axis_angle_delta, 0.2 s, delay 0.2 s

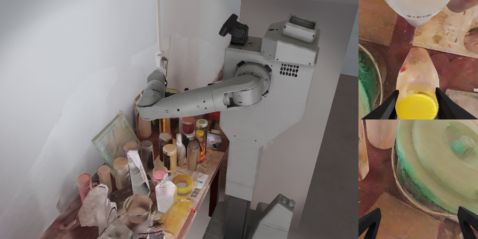R 439 -235 187, 78 2 -63, 32 -87 37, 89. L 513 -88 217, -17 -3 -98, -16 99 0, 42. Camera -231 1540 1373, 31 -77 -56, -93 -37 0

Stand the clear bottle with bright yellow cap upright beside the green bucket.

right gripper: 8.9
left position: 0.0 -0.3 -0.2; rotation: 0.00 -0.51 -0.86 0.4; gripper: 2.5
